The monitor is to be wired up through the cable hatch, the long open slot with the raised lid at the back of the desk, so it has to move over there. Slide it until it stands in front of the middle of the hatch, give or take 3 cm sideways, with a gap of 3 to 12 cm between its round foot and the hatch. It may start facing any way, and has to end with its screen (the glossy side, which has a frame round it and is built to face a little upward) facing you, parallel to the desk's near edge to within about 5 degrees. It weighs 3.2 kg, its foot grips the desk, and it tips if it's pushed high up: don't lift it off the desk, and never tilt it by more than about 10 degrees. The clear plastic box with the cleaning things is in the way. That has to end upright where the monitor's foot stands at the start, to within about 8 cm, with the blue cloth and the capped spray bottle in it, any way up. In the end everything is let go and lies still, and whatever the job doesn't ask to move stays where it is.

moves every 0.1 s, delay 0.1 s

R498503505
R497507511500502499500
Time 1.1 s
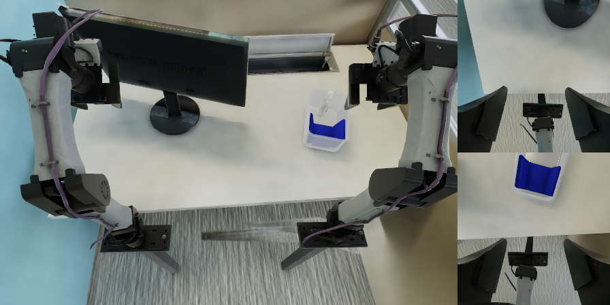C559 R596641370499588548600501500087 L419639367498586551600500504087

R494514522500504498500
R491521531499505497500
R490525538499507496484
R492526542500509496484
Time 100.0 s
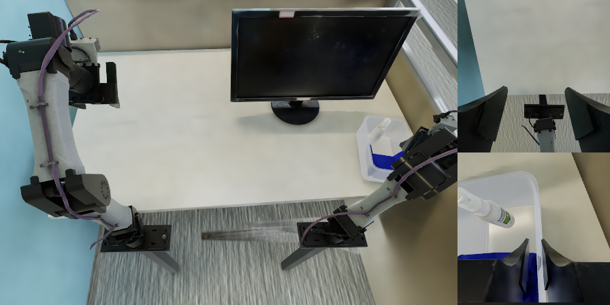C559 R661697375510554584596517478018 L418639368499585552600500502086

R499461502504498497490
R498465502504498497490
R499465503504499497490
R500464503505499496490
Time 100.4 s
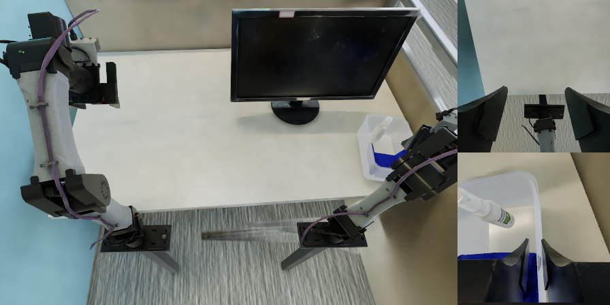C559 R661695375509555583596517478018 L418639368499585552600500502086

R501463504505499496490
R501466504505498496490
R501475504504499498490
R498490502503499500490
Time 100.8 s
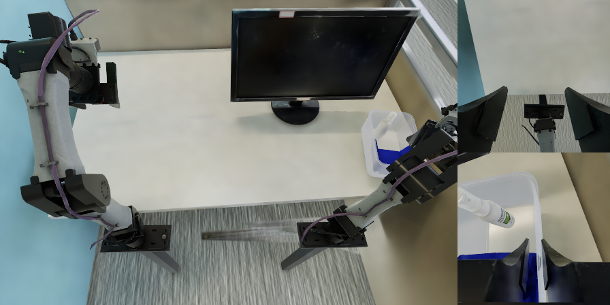C559 R662687376512552585597513478018 L418639367499585552600500502086

R495501500501499503490
R496504499500499503490
R497504499
R499504499
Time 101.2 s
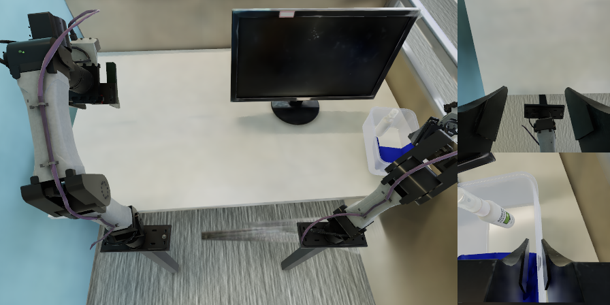C559 R662685376511551586597514480018 L418639367499585552600500502086

R500503499
R500503499
R500503500
R500503500
R500503500
R501503499
R500503500
R500503500
R500503500
R501503499
R494503501
R486502503500499500490
R473501504501497500490
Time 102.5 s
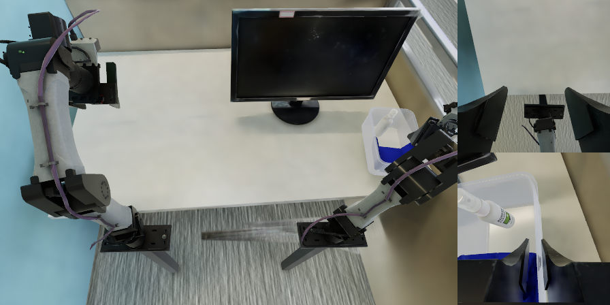C559 R661686376509551586597516480018 L418639367499585552600500502086

R463495507502495499490
R458487508503495497490
R459483509504495495490
R462484508504496495490
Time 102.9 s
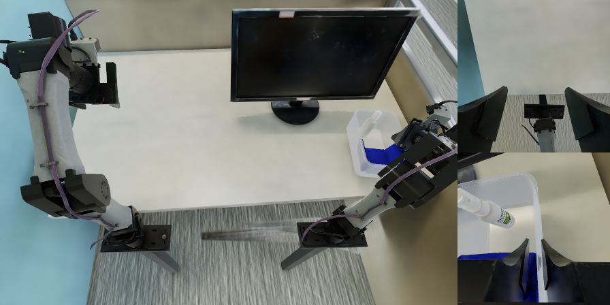C559 R649689377502552585597520485018 L418639367499585552600500502086

R463488506504497496490
R464491505503497496490
R463491505503498496490
R478491505503499495490
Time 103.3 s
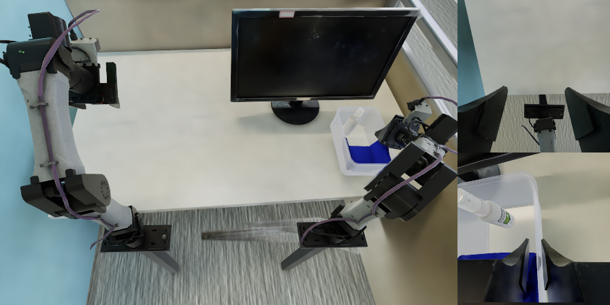C559 R632686380495550587598520495018 L418639367499585552600500502086

R478490505503500495490
R476491505503500495490
R467491504503499495490
R476491504503499496490
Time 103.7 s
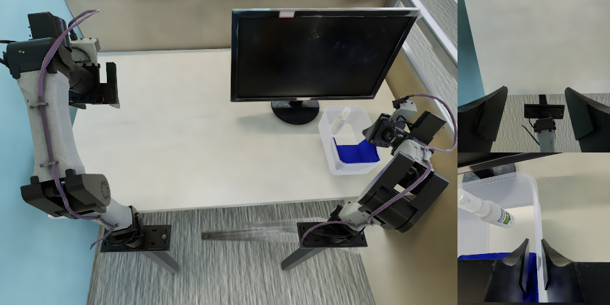C559 R621686381491549587598519500018 L418639367499585552600500502086

R479491504504500496490
R477492505504500496490
R468493504504499495490
R477490505504500496490
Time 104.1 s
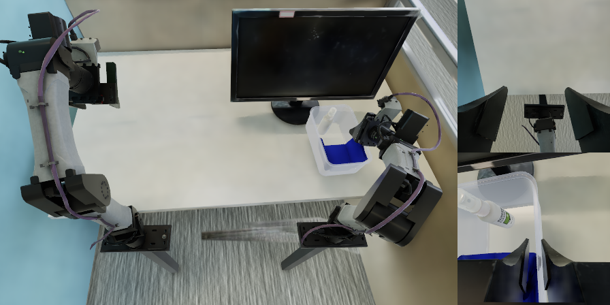C559 R609685381485549586598520506018 L418639367499585552600500502086

R480489505505501495490
R478490506505502495490
R469491506505500495490
R479490506505501496490
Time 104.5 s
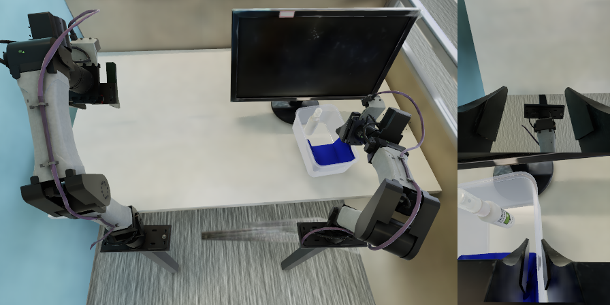C559 R597685381480548585597519512018 L418639367499585552600500502086

R482489507505503496490
R480489508506503496490
R470488508507501495490
R481488507507502496490
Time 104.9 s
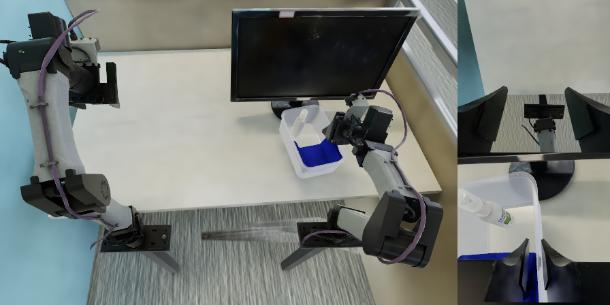C559 R586685381475549583597519518018 L418639367499585552600500502086

R484487509507504496490
R481485511508505497490
R471484511509503497490
R480484511509503498490
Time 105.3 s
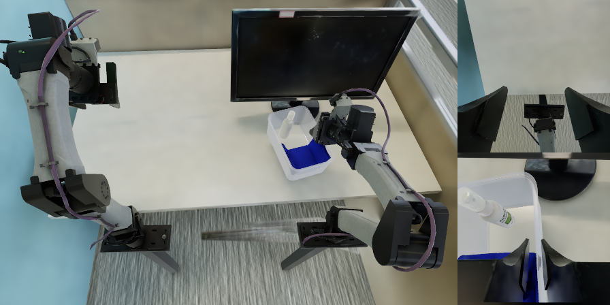C559 R575686381471550582596518523018 L418639367499585552600500502086

R483484512509505498490
R480484514509505498490
R470484515509504497490
R479484516509504498490
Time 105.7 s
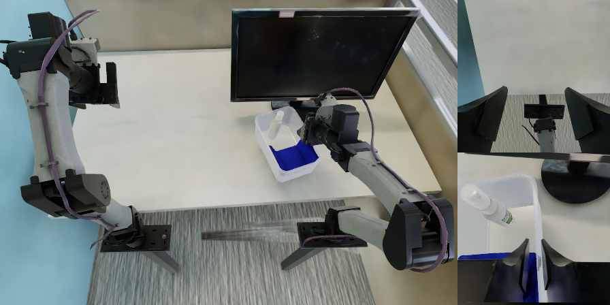C559 R564685380468550580595517527018 L418639367499585552600500502086

R481482519509506499490
R477477522511506500490
R466474524512504500490
R474470524512504501490
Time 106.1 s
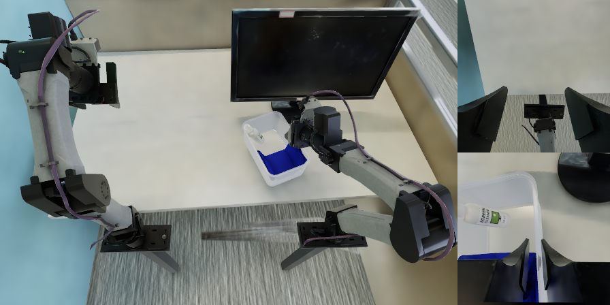C559 R554689379466554577594515531018 L418639367499585552600500502086

R475466528514506502490
R471465529514506503490
R462467529513505503490
R470468526512505504490
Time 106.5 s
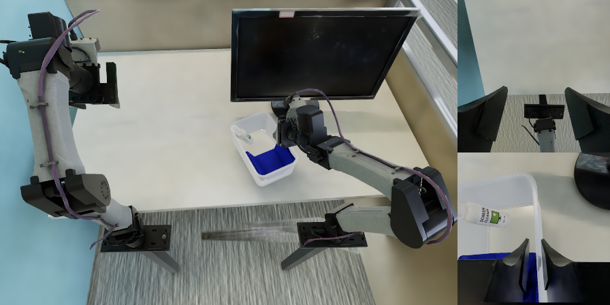C559 R543689380464554576593513534018 L418639367499585552600500502086

R471467528513506504490
R469467529513507504490
R459468531512506504490
R468468527512505505490
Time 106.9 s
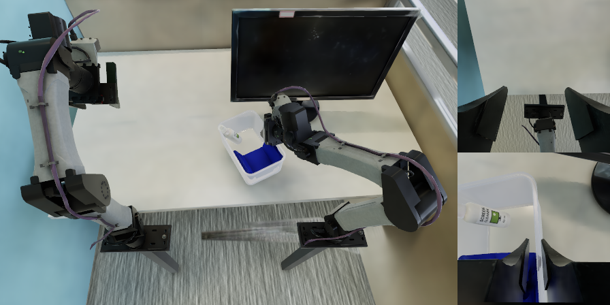C559 R533689382463555575592512537018 L418639368499585552600500502086

R469469529512506506490
R467470530511507505490
R458471532511507505490
R466470527511506506490
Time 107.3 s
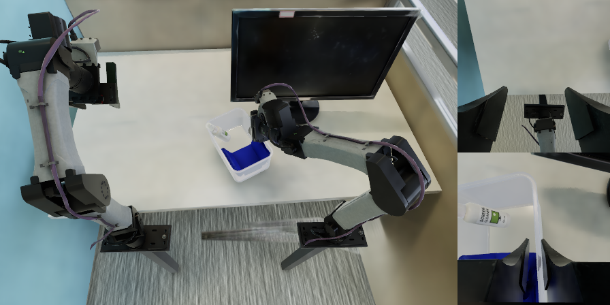C559 R524689384462555575592512538018 L418639368499585552600500502086

R468471528510507506490
R467473532510508505490
R458474536509508505490
R469476527508507505490
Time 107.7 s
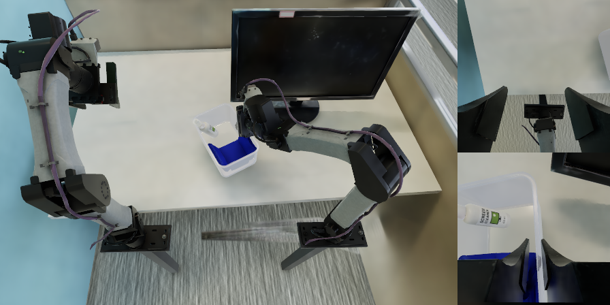C559 R511688389460553575591513539018 L418639368499585552600500502086

R472479527507508504490
R472481530506510504490
R463483536506510503490
R473483528506509503490
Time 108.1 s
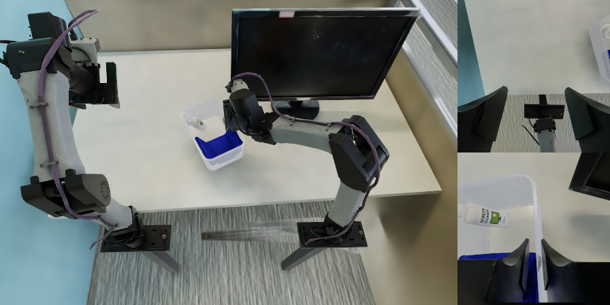C559 R500687395460552576591515538018 L418639368499585552600500502086

R476484528505510503490
R476485532504511503490
R468486540504512503490
R477486531505510503490
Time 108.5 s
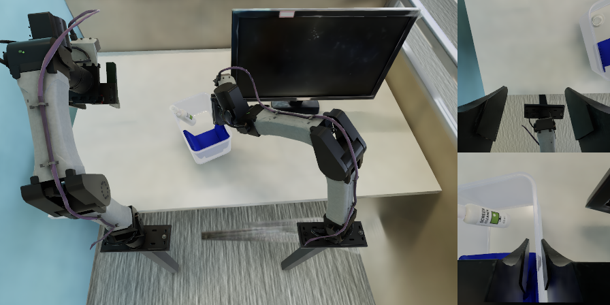C559 R492687400462553576592516535018 L418639368499585552600500502086

R480489530504511502490
R480490532503512502490
R477488538504513503490
R477491540504513503490
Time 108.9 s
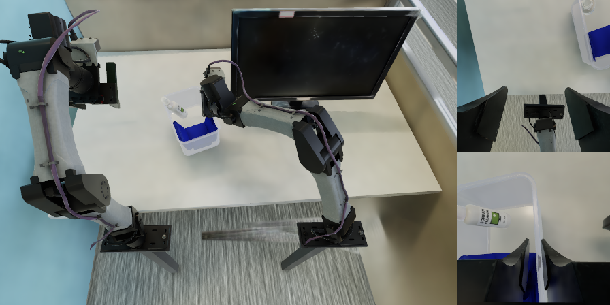C559 R482688410465553577594519530018 L418639368499585552600500502086

R480495540503514502490
R488495532503512502490
R492503528503511501490
R496510526503510500490
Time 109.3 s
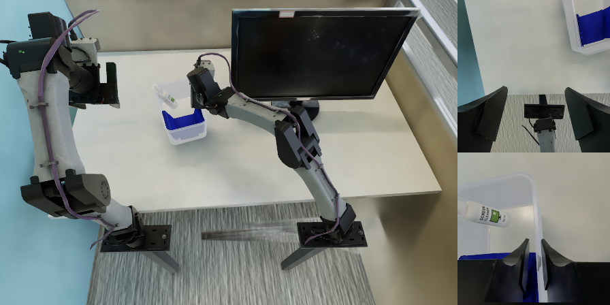C559 R474689419468553578594522524018 L418639368499585552600500502086

R493513528505509500490
R494516526505508500490
R499514521505508500490
R500507520506507501490
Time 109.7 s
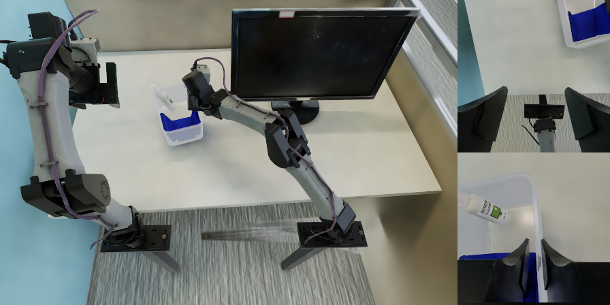C559 R470697422469555577595522522018 L418639368499585552600500502086

R502502519507507501490
R502507518507507501490
R502506518507507501490
R504505516506507500490
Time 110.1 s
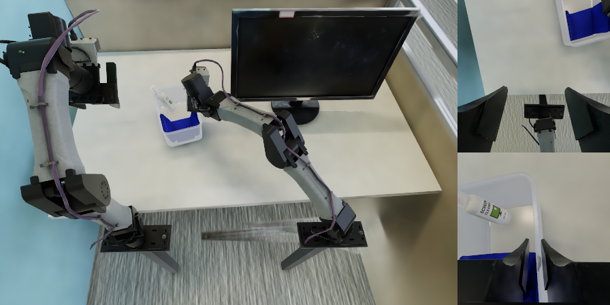C559 R469700423469555578595523522018 L418639368499585552600500502086

R505504515505507499527
R506504514505507499527
R506504514505506499522
R507506513505506498500
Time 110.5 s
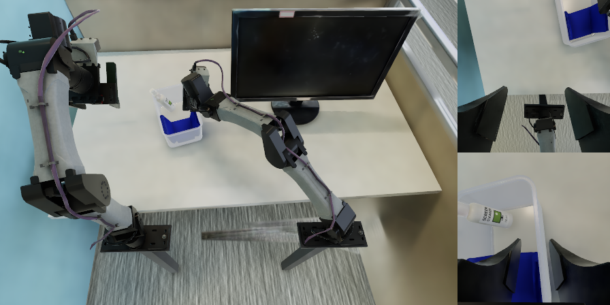C559 R468699424469553579595525521043 L418639368499585552600500502086

R508507511504506497500
R508506508503505497500
R507502506502503497500
R506492502502502497500
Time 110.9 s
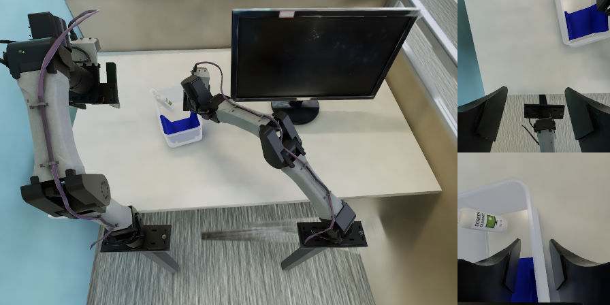C559 R469702426473551581596523518043 L418639368499585552600500502086

R505486499502500497500
R507478494501500495500
R508469489501499493500
R511455480501499492509
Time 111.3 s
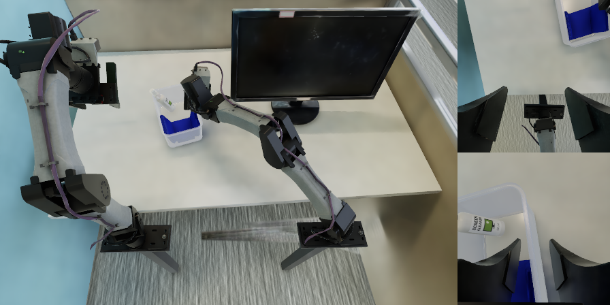C559 R470701427476550583597521516043 L418639368499585552600500502086

R512441472501498492509
R514427462501498494523
R510435465501497496518
R511440459500497497511
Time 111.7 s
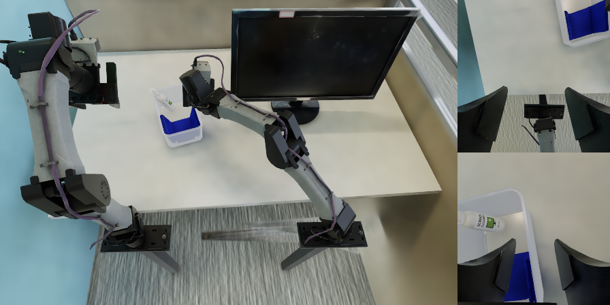C559 R473690424479550584598516515064 L418639368499585552600500502086

R514450455499497496518
R519456449496498494518
R515465458497498495511
R511473470498498497500
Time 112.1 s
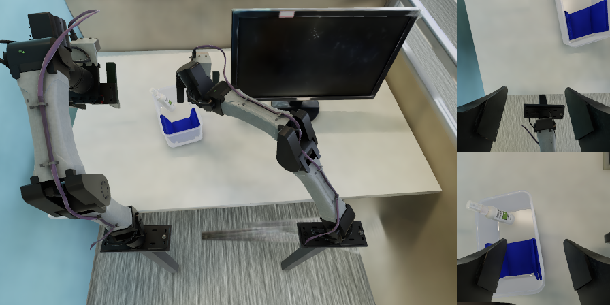C559 R474677416478549584598515516086 L418639368499585552600500502086

R511486479497499497500
R511497484496499496500
R510498484496499496500
R509496485497499497500
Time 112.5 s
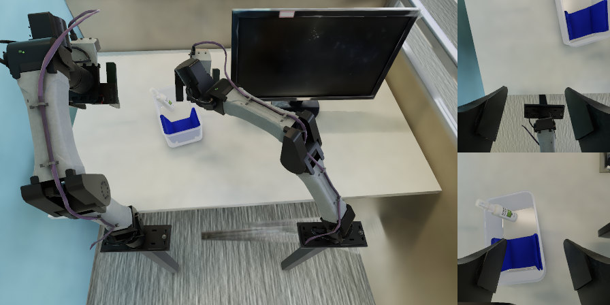C559 R475671412478549585598514517087 L418639368499585552600500502086

R507494487498499498500
R503489490
R500489494
R499495497
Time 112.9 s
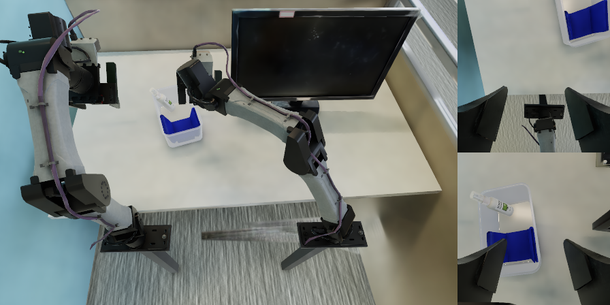C559 R477670409479551583598512517087 L418639368499585552600500502086

hold
R500505501
R500505501
R500504501
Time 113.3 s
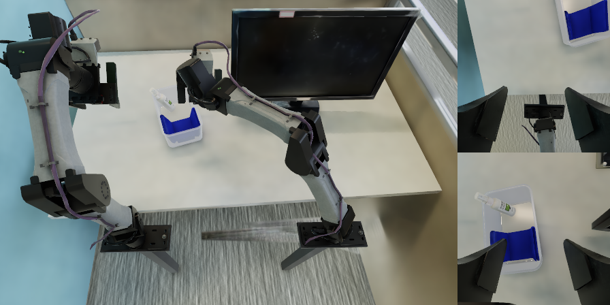C559 R477669408478551583598513518087 L418639368499585552600500502086

R500504501
R499503501
R499502502
R499501501
R499501502
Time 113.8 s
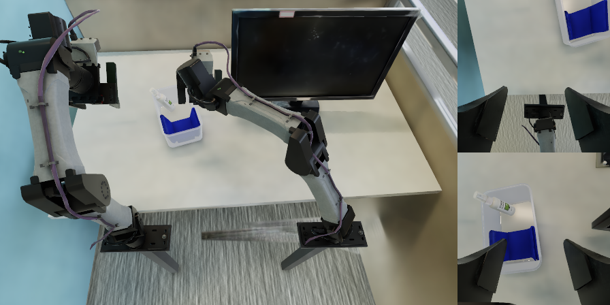C559 R477669408479551583598512518087 L418639368499585552600500502086

R499501502
R499501501
R499501501
hold
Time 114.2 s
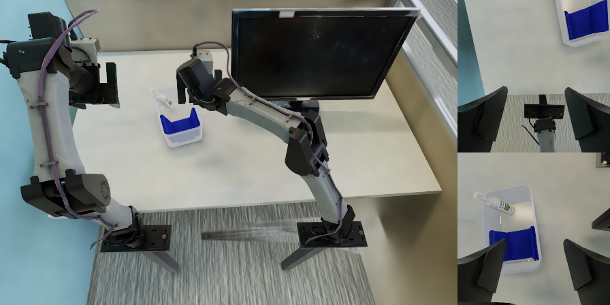C559 R477669408479551583598512518087 L418639368499585552600500502086

hold
hold
hold
hold
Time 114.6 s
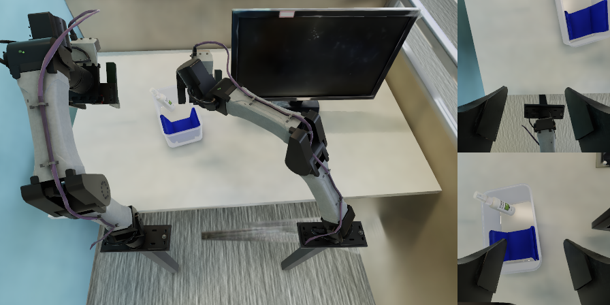C559 R477669408479551583598512518087 L418639368499585552600500502086

hold
hold
hold
hold
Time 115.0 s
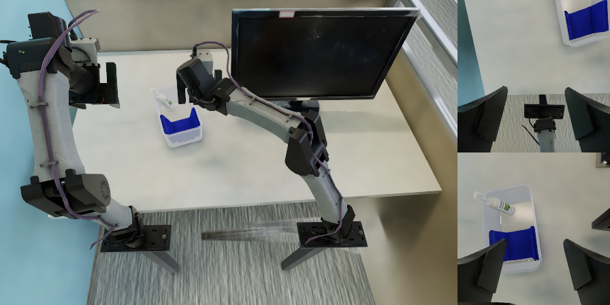C559 R477669408479551583598512518087 L418639368499585552600500502086

done
